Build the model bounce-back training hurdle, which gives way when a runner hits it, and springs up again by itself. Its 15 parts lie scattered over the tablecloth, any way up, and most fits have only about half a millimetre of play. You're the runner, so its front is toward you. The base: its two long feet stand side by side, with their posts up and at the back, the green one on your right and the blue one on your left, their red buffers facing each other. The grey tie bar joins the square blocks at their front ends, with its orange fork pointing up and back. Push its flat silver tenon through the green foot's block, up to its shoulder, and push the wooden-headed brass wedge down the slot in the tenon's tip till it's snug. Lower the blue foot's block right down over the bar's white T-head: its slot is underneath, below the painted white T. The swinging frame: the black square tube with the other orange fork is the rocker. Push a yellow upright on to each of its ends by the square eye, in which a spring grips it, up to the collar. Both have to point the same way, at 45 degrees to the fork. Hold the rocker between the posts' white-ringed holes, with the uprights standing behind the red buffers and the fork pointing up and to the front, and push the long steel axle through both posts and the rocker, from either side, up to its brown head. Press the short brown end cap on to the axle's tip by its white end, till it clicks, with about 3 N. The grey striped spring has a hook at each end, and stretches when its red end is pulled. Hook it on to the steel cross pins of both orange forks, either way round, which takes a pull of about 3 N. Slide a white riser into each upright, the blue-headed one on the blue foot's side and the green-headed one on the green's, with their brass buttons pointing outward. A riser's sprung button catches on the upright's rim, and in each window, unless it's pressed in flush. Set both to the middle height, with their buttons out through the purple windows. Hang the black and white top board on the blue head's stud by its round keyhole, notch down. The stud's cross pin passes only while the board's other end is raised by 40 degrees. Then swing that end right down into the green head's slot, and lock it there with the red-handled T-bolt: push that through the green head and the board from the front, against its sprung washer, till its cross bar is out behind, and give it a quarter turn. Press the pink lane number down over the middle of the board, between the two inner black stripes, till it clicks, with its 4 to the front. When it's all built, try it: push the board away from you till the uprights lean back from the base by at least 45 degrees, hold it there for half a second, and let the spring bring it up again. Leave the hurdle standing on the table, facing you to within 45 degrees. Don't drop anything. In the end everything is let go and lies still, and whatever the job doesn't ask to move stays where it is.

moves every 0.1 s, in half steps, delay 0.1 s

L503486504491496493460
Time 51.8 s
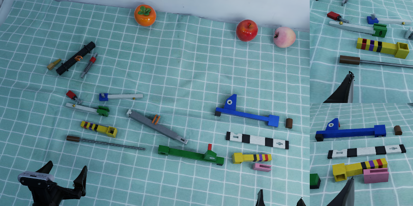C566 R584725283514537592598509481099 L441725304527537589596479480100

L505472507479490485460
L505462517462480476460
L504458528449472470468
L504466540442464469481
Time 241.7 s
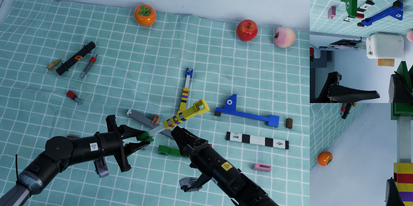C566 R511692317438524575449415486031 L493705317581548532465498593023

R517500507491510508500 L498484514492488489490
R537502514480520515500 L497466531485478480490
R566502520468534529500 L495444554470462464490
R586502520458546539500 L490428573462448453490
R582496517460544543500 L485422580457442446490
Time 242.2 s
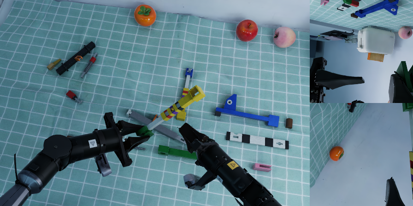C566 R518692320446527579456410500031 L493701321582543537454511588023

R571492511468538542500 L479424580453442445490
R558484507476530542500 L472426577452446441490
R552478506482528539500 L470428576452448439490
R564520494466532528500 L467430570455452436490
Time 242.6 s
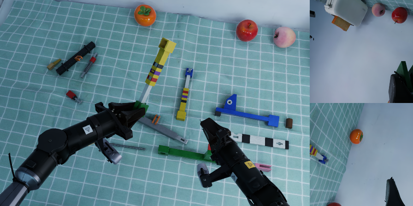C566 R530690322457530585480405524031 L489689333578532554437546563023

R576564484449536512500 L465432569459454436490
R570550485456536517500 L459434570472458440490
R557518491472534529500 L456434568483460444490
R546482497490532540500 L448438569494460450490
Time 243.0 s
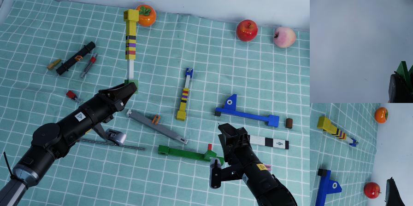C566 R542696321470545584496411546031 L484679343570519568445576535023

R544470499497532543500 L440444568499460456490
R559482488489540546500 L430458568495456458490
R572494480482548552500 L424470567491456459490
R580506469477552556500 L423492565480456453490
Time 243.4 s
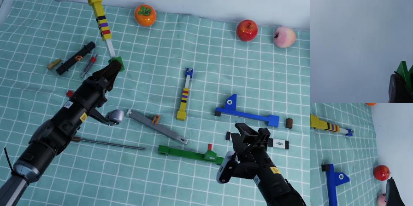C566 R551692320478543588527416548031 L475672354555506583458588521023

R581510463477554558500 L423508561473458448490
R574512458479552558500 L436526555464464439490
R567514453482552562500 L447534547459472434490
R559516450482552562500 L464540538458478428490
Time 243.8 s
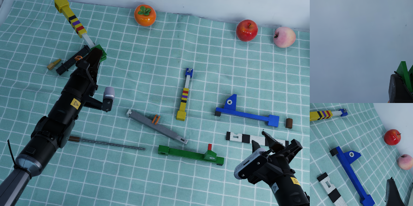C566 R566693314491548587565436542031 L464675362537509593483599497023

R550518447482552562500 L475542534457480424490
R542518445484552563500 L483542531459480422490
R535520442484552563500 L484542529459480420490
R525520443486550561500 L486540525461478419490
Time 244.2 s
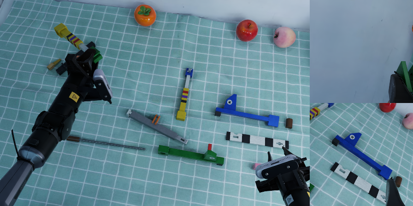C566 R576695304500554584591466522031 L460683366531520593524593472023

R517518445487546559500 L486540525461476419490
R511516456492536548500 L487530522468476430490
R505512467494528535500 L489522522473476435490
R497508482495514521500 L489512522480476436490
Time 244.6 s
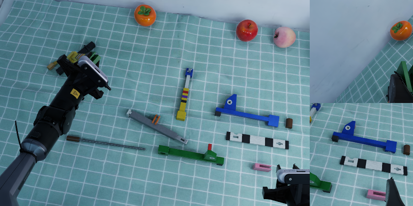C566 R580698295504559580600496498031 L458691369528530591562567459023

R497504492498508512500 L488504524483474434490
L488502526485474435490
L488500526486476439490
L492544501464478451490
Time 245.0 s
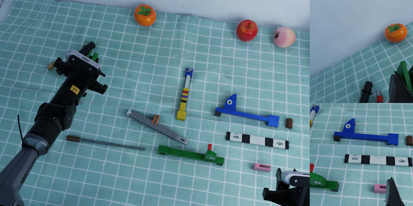C566 R580699293504561579600504492031 L457693372525532591585538464023

L496588478441482461490
L497580482447482462490
L494548499464476455490
L491516518481468448490
